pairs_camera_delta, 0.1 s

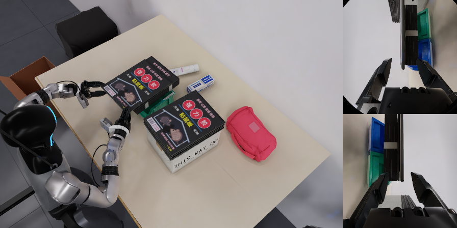R -179 -10 1236, 21 -80 56, 3 -57 -82, 45. L -296 -111 1301, 99 -7 8, -3 55 84, 54. Camera 1151, 0 -55 -84

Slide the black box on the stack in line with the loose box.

R: position x=-32 y=+10 z=-12 rotation rx=+0.9 ry=+0.4 rz=-1.9 | L: position x=-18 y=+17 z=-13 rotation rx=-0.1 ry=+0.6 rz=-0.5 grip=+1
